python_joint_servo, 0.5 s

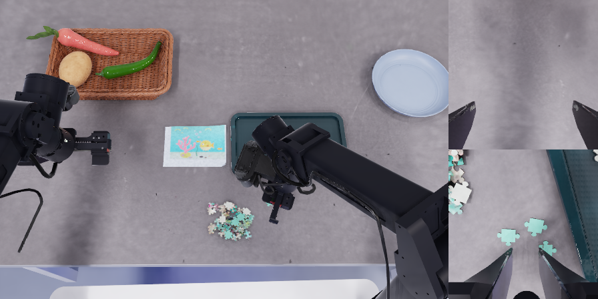R joints 32 100 65 -52 0 -37, 264 -138 30, 2 3 -100, 93 -36 1, 23. L joints -7 86 73 -62 -2 -7, 312 264 139, 24 0 -97, -1 -100 0, 87. Camera -4 -3 848, 41 -2 -91, -3 -100 1
right.servo_j([0.557, 1.742, 1.129, -0.902, -0.002, -0.641])
right.gripper.move(0.023)
left.servo_j([-0.121, 1.504, 1.272, -1.088, -0.042, -0.130])
left.gripper.move(0.087)

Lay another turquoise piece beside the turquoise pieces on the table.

right.servo_j([0.806, 1.568, 0.932, -0.692, -0.007, -0.261])
right.gripper.move(0.024)
left.gripper.move(0.088)
